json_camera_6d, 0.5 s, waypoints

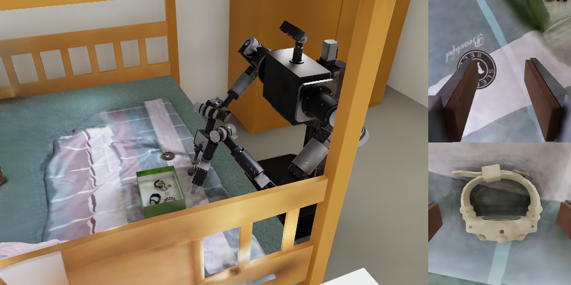R -79 108 2053, -26 88 40, -54 -47 69, 74. L -88 205 1664, -33 79 51, 16 -49 86, 30. Camera 1308, 0 -83 -56
{"right": {"position": [-0.079, 0.108, 2.053], "rotation": [-0.798, 0.033, -0.601, -0.542, -0.475, 0.694], "gripper": 0.074}, "left": {"position": [-0.088, 0.205, 1.664], "rotation": [-0.931, -0.364, -0.037, 0.157, -0.489, 0.858], "gripper": 0.030}}

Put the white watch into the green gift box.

{"right": {"position": [-0.083, 0.135, 2.069], "rotation": [-0.799, 0.036, -0.600, -0.542, -0.476, 0.692], "gripper": 0.074}, "left": {"position": [-0.089, 0.204, 1.664], "rotation": [-0.931, -0.364, -0.038, 0.157, -0.491, 0.857], "gripper": 0.029}}
